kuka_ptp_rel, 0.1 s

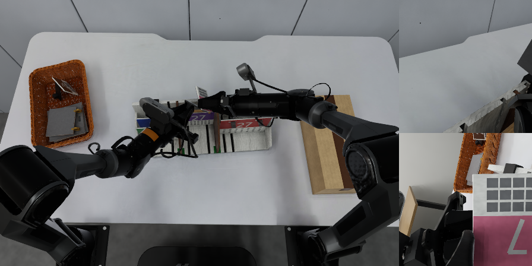R joints 13 105 -54 91 57 -67, 336 -25 216, 18 92 -36, 31 -40 -87, 71. L joints -41 101 -31 -4 -53 -5, 334 30 195, 77 -58 -28, -56 -82 15, 12. Camera -5 3 877, 37 -1 -93, 0 -100 1

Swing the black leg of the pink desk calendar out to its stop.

R: PTP_REL {A1 0.06, A2 -0.09, A3 -0.03, A4 -0.20, A5 0.22, A6 -0.09}
R: GRIP(30.6)
L: PTP_REL {A1 -0.85, A2 0.05, A3 -0.08, A4 -1.97, A5 -0.07, A6 0.39}
L: GRIP(0.0)
